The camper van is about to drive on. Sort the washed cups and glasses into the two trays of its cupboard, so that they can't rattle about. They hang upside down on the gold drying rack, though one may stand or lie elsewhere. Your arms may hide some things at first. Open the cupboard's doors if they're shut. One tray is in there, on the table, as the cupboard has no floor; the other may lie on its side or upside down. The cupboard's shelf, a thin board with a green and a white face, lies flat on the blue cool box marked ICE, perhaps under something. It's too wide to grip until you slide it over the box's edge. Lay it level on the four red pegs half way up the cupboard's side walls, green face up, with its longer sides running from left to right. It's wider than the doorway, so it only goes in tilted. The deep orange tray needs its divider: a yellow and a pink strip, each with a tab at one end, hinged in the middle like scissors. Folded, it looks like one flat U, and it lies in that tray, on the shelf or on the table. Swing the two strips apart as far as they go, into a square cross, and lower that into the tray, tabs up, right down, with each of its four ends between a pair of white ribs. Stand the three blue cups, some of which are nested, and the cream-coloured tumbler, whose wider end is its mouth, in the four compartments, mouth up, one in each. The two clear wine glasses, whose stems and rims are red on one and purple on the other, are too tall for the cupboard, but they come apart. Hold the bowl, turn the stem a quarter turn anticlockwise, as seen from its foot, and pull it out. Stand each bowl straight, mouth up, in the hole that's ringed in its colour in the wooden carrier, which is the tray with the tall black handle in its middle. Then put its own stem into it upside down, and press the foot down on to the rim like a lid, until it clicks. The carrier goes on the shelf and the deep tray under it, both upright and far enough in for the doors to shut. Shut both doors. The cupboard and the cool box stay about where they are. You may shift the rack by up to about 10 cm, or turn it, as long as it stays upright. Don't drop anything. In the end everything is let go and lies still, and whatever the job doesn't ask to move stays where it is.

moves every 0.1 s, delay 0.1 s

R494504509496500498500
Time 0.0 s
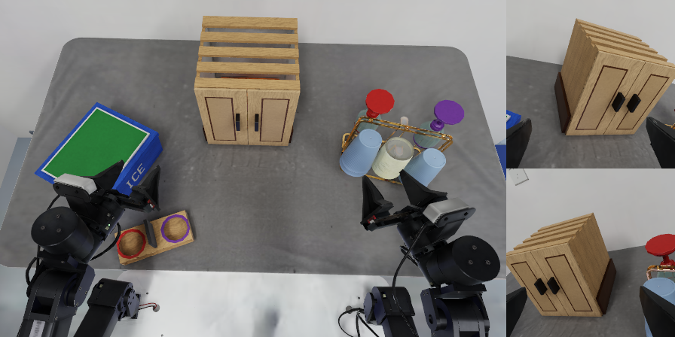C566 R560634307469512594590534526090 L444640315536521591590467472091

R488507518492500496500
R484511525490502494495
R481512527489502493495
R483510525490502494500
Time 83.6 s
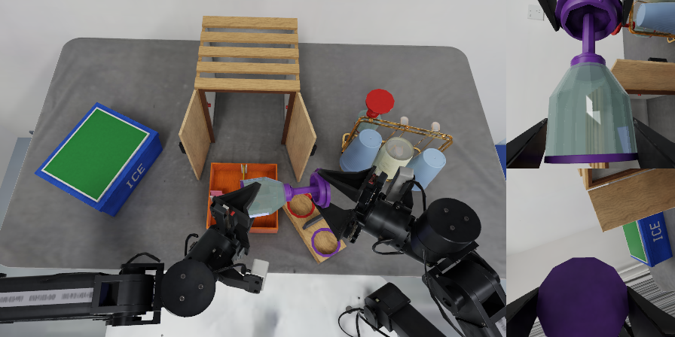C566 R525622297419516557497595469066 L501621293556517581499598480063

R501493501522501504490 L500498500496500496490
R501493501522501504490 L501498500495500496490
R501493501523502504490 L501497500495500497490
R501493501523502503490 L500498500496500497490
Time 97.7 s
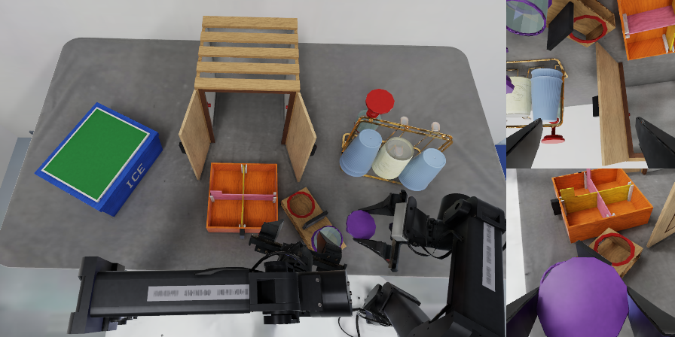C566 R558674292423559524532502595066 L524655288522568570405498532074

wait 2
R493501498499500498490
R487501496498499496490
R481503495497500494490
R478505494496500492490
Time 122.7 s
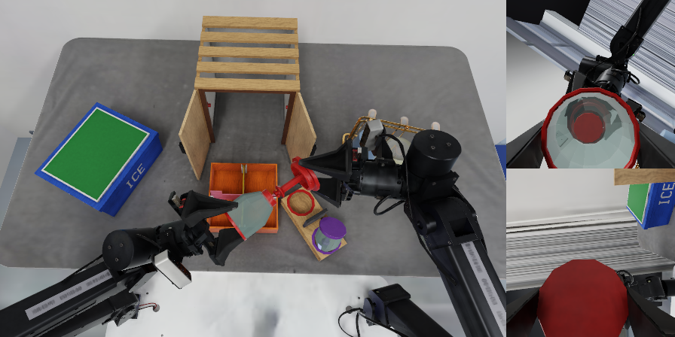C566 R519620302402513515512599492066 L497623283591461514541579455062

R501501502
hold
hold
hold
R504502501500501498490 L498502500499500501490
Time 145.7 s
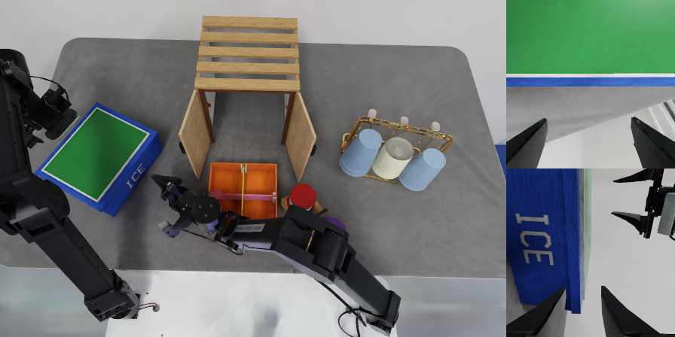C566 R438682326421505561495400501028 L372672353479597511453500412066

R493486494502495505500
R495489495501496504500
R497494496500497502500
R499496498
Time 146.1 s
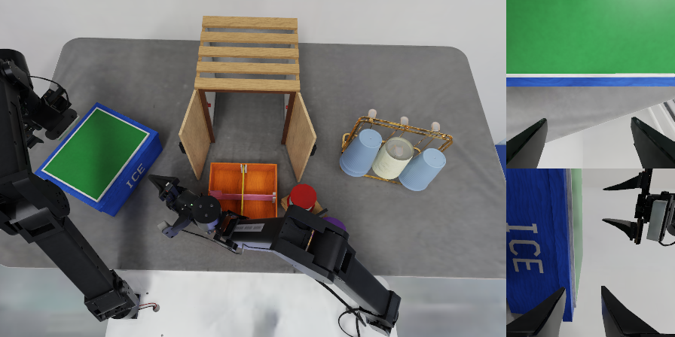C566 R437680324418501558498400499028 L372672353479597511453500412066

R500497500
R500497500
R500497500
hold
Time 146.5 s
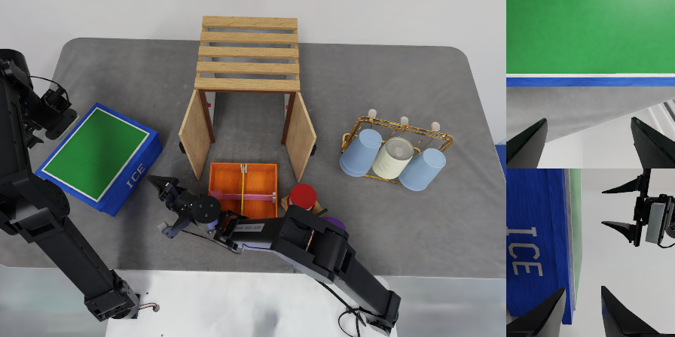C566 R437679324418501557499400499028 L372672353479597511453500412066

hold
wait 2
R499501498 L500507502499501498500
R499502496 L501513504498501495500
R498502494 L503521506496501491500
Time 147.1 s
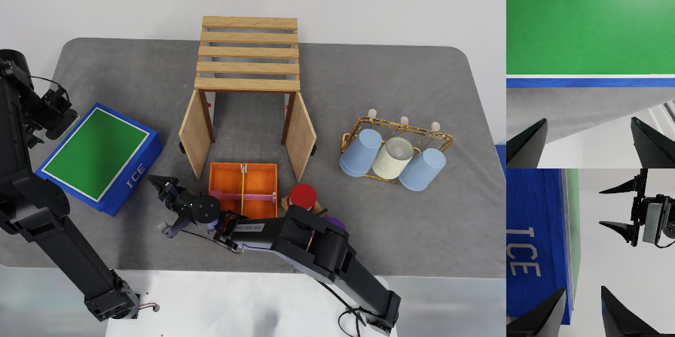C566 R437679324418501557499400499028 L372673353480597510453500412066

R498503494500501500500 L503524506495501490500
R499503497 L503523504496501491500
R501504500 L503520503497501492500
R501505501 L502514503499500495500
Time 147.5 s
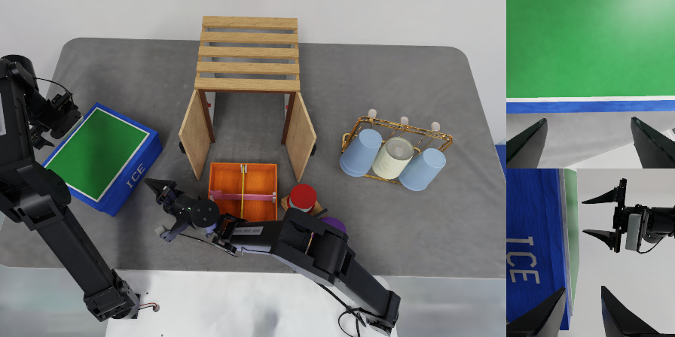C566 R436678322417500556500400499028 L373682355490599504453499412066

R501505501 L501511502499500497500
R501505501 L501507501
R501505501 L501507501
R500504501 L501507501
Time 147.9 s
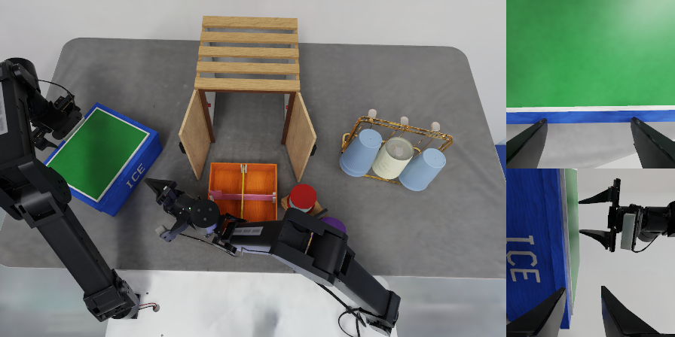C566 R436679322418500557499400499028 L374685355493600503453499412066

R500502500 L501506500
L501506500
L501506500
L503506499
L506506498
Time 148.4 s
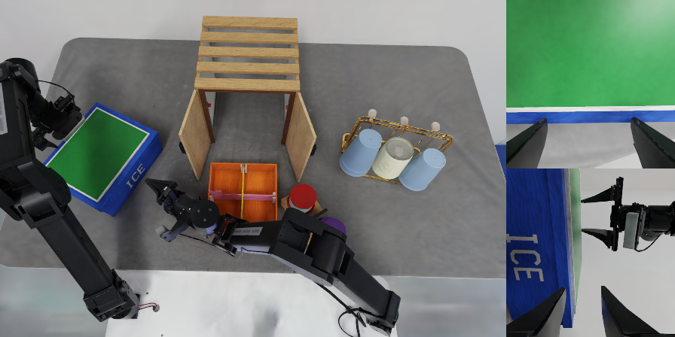C566 R436679322418500557499400499028 L374685355493600504453500412066

L510506496
L515506494
L519506491498500496500
L523507489498500495500
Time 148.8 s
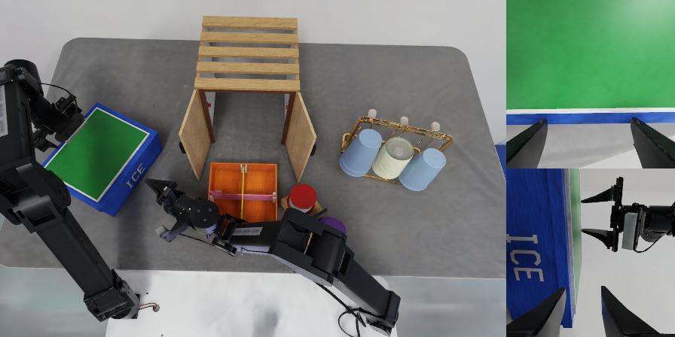C566 R436679322418500557499400499028 L375685355489599506453500412066

L525507488497500494500
L526507488497500494500
L527507488497500493500
L528507488497501493500
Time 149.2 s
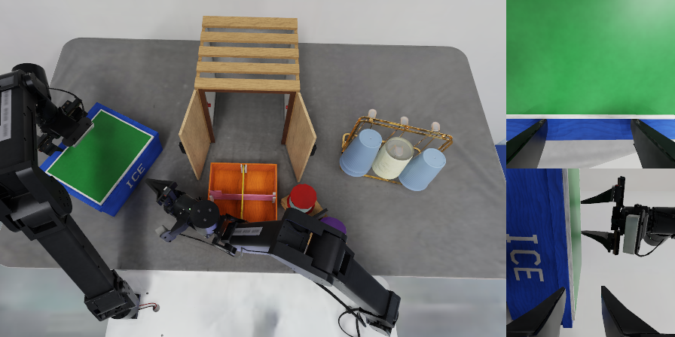C566 R436679322418500557499400499028 L378685352487599507453500412066

L527507488497501493500
L527507488496500492500
L525507489496500492500
L524507489497501493500
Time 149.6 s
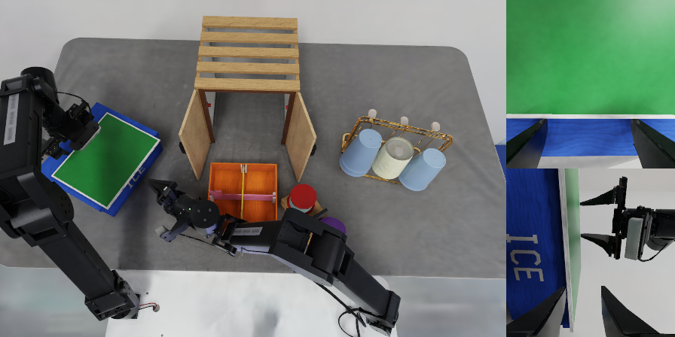C566 R436679322418500557499400499028 L383685350487599507453500412066

L521507491497501493500
L517507493496501492500
L513500494498501496500
L511494495500501500500
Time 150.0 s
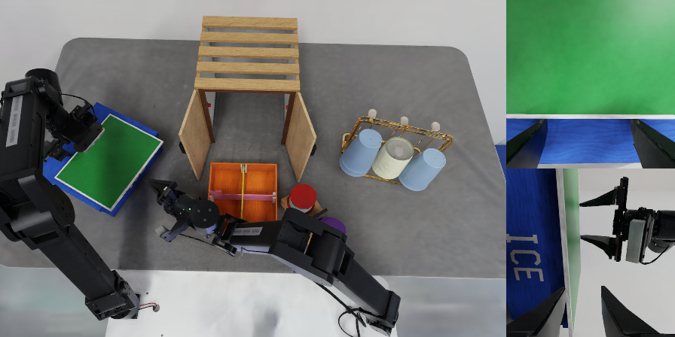C566 R436679322418500557499400499028 L385685349487599507453500412066

L502484492502501503500
L490474491504500507500
L477469487504500508500
L472471484503500506500
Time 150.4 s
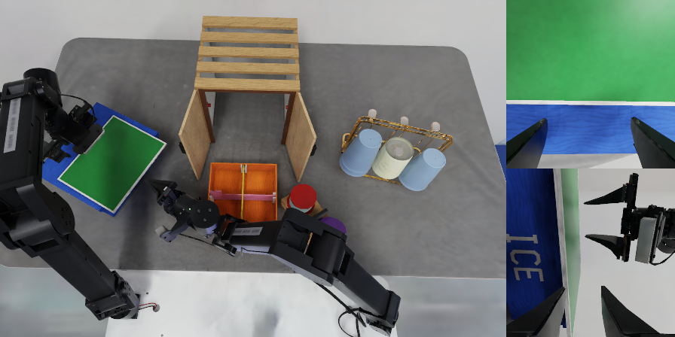C566 R436679322418500557499400499028 L383678346482598510453500412066

L473475484501500504500
L475477484
L478480484
L481482485
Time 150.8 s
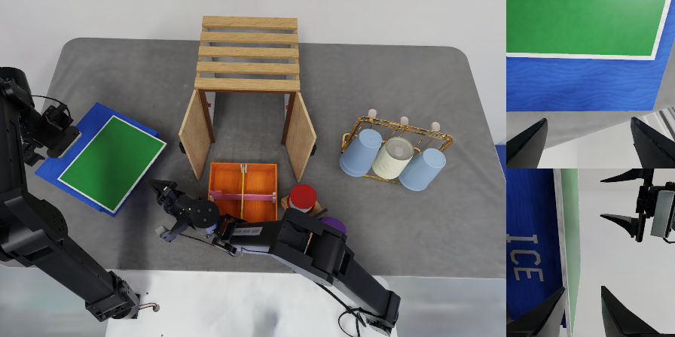C566 R436679322418500557499400499028 L374672341479597510454499411066

L486484488
L491487493
L492489494
L493490494
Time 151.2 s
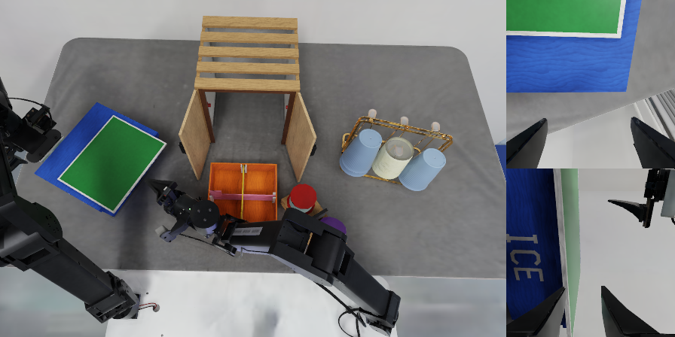C566 R436679322418500557499400499028 L369668337479597510454499411066

L493491494
L495491495
L495491496
L495491496
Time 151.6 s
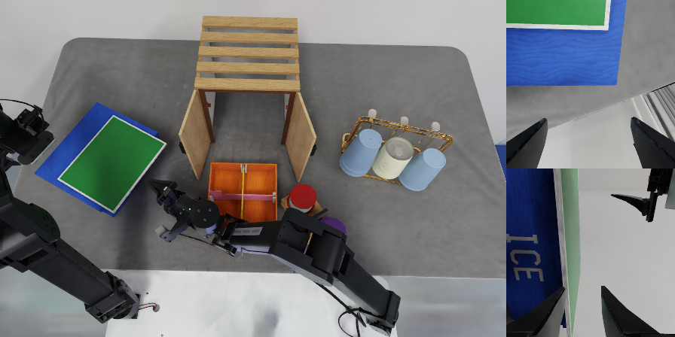C566 R436679322418500557499400499028 L366667335479597510453499412066

L494491495
L496493497
L498495498
L500496500
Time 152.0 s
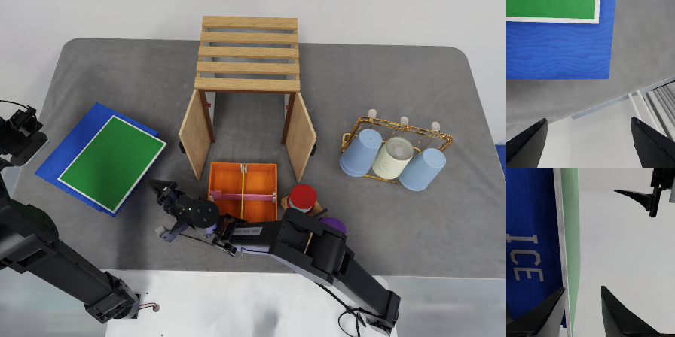C566 R436679322418500557499400499028 L364665334479597510453499412066

L500496500
L500496500
L500496500
L500497499
L500498499
L500498500
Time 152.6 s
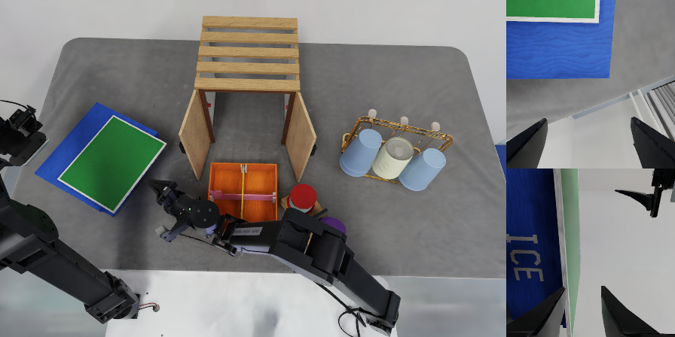C566 R436679322418500557499400499028 L364665334479597511453499412066

hold
hold
R497503504
R493507507500501500500
R489512510
